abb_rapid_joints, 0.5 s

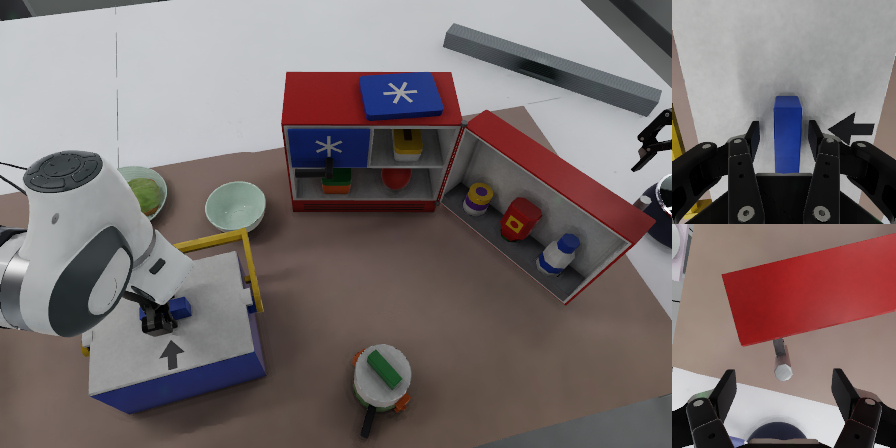R joints 33 -24 -50 -112 -8 92 -117, 425 -581 306, -2 18 -98, 97 24 2, 80. L joints -16 -8 -12 -125 -1 116 64, 461 209 171, -1 3 -100, -100 -4 1, 51. Camera 135 9 834, 54 -13 -83, -23 -97 0
T_ROB_R: MoveAbsJ [32.8,-23.6,-50.3,-111.6,-8.0,92.3,-116.5], vmax, fine, tool0;
T_ROB_R: g_MoveTo 79.8;
T_ROB_L: MoveAbsJ [-15.5,-7.6,-12.1,-124.7,-0.8,115.8,63.9], vmax, fine, tool0;
T_ROB_L: g_MoveTo 50.9;

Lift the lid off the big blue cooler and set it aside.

T_ROB_R: MoveAbsJ [31.5,-29.9,-33.7,-118.8,-19.2,95.7,-104.0], vmax, fine, tool0;
T_ROB_L: MoveAbsJ [-15.5,-8.8,-12.2,-125.7,-0.7,116.0,63.9], vmax, fine, tool0;
T_ROB_L: g_MoveTo 0.3;
